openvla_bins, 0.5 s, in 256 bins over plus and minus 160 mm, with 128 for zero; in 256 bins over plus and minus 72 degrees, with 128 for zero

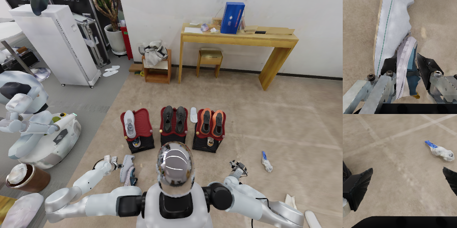R 591 425 1242, 58 -21 79, 75 51 -42, 93. L -452 479 1319, 14 31 94, 98 -20 -8, 27. Camera 1557, 0 -64 -77

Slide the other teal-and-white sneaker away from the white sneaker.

128 128 128 128 128 128 255 97 234 122 110 143 113 8
